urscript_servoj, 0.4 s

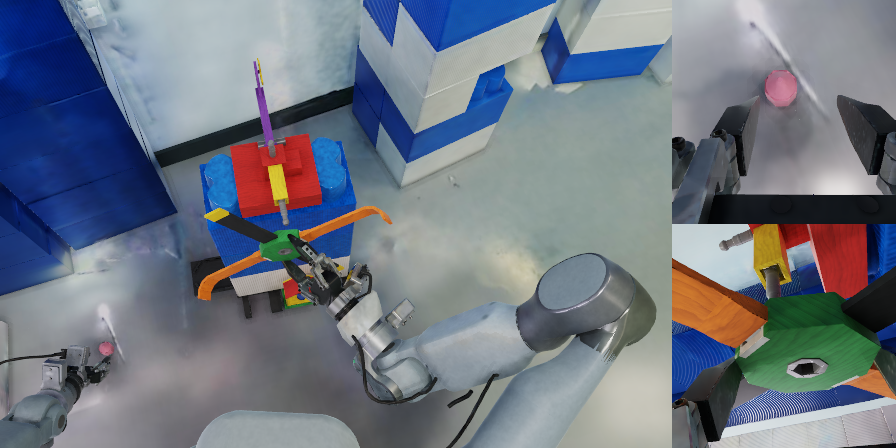R joints -132 -58 55 132 -155 20 -72, 427 41 582, 68 73 9, -11 22 -97, 82. L joints 90 -18 0 -83 -73 -5 -2, 309 520 88, 57 -1 -82, -3 -100 -1, 51. Camera 52 -42 1570, 40 0 -92, 4 -100 2
servoj([-2.3026, -1.0134, 0.9676, 2.2978, -2.7076, 0.3447, -1.2634]) # right
rq_move(49) # right
servoj([1.5725, -0.3065, 0.0085, -1.4498, -1.2798, -0.0789, -0.0351]) # left
rq_move(127) # left

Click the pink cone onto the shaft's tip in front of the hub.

servoj([-2.2658, -1.0026, 0.9446, 2.2771, -2.7409, 0.2985, -1.2596]) # right
rq_move(79) # right
servoj([1.5539, -0.3411, 0.0127, -1.4003, -1.2762, -0.0777, -0.0203]) # left
rq_move(124) # left
